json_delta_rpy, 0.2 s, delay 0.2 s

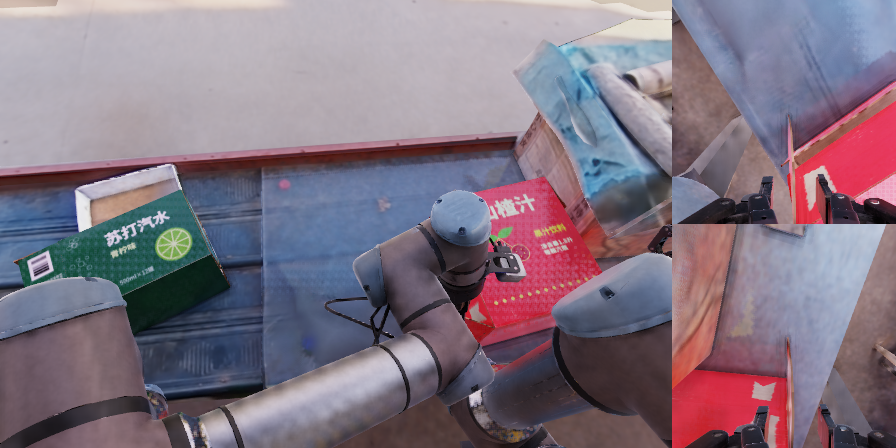R 327 -622 202, -8 28 -96, -96 -27 0, 42. L 294 -231 206, -12 -23 -97, 88 -47 0, 37. Camera 60 25 995, 48 -4 -87, -8 -100 0

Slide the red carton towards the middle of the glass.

{"right": {"position": {"x": 2.8, "y": 2.0, "z": -3.8}}, "left": {"position": {"x": -0.6, "y": -2.6, "z": -10.2}, "rotation": {"roll": 0.0, "pitch": 0.0, "yaw": 0.3}, "grip": 0.42}}
